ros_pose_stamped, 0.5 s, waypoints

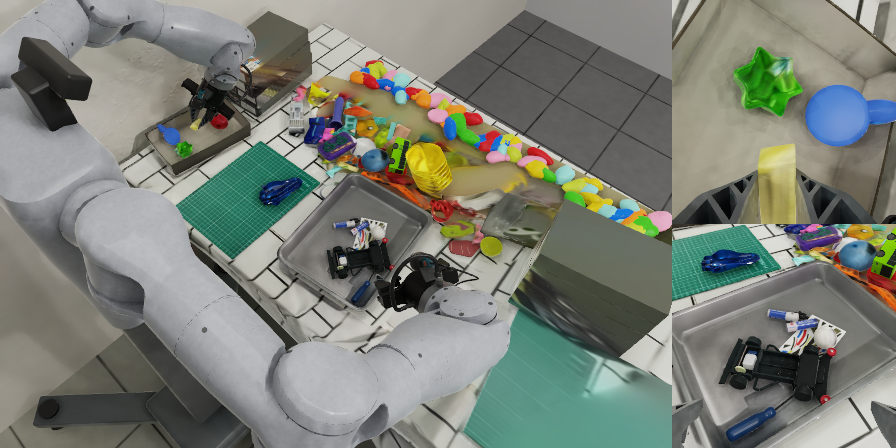R 357 -353 188, 34 72 -60, 91 -43 -1, 78. L 400 339 64, -40 29 -87, -26 87 41, 16. Camera -79 -604 1050, 41 39 -82, 69 -73 0
right_pose: {position: {x: 0.3568, y: -0.3534, z: 0.1883}, orientation: {x: -0.756, y: -0.479, z: -0.375, w: 0.241}}
right_gripper: {position: 0.0784}
left_pose: {position: {x: 0.4001, y: 0.3385, z: 0.0641}, orientation: {x: 0.170, y: -0.952, z: -0.183, w: 0.178}}
left_gripper: {position: 0.0158}

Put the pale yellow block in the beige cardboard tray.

right_pose: {position: {x: 0.3568, y: -0.3535, z: 0.1882}, orientation: {x: -0.756, y: -0.479, z: -0.375, w: 0.241}}
left_pose: {position: {x: 0.3951, y: 0.3405, z: 0.0354}, orientation: {x: 0.175, y: -0.949, z: -0.186, w: 0.184}}
left_gripper: {position: 0.0000}
